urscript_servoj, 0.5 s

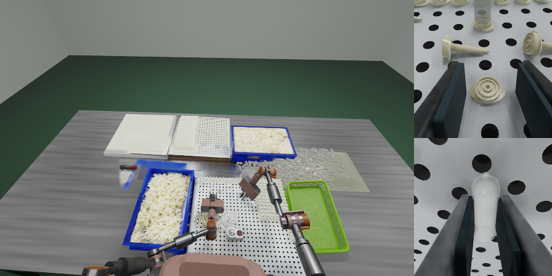R joints 162 -91 -101 -11 28 90 57, 611 -193 21, -14 30 -94, -82 -57 -6, 12. L joints -107 -107 153 -58 54 60 -85, 615 9 20, 87 -2 -49, -2 -100 1, 30. Camera -58 7 1268, 71 5 -71, 6 -100 -1
servoj([2.8243, -1.5904, -1.7665, -0.1993, 0.4942, 1.5760, 0.9897]) # right
rq_move(214) # right
servoj([-1.8651, -1.8634, 2.6690, -1.0094, 0.9423, 1.0526, -1.4859]) # left
rq_move(156) # left

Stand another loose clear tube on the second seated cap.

servoj([2.7364, -1.5895, -1.7925, -0.5012, 0.4833, 1.6801, 1.0062]) # right
rq_move(233) # right
servoj([-1.8435, -1.8851, 2.6385, -1.1610, 0.8504, 1.1877, -1.4152]) # left
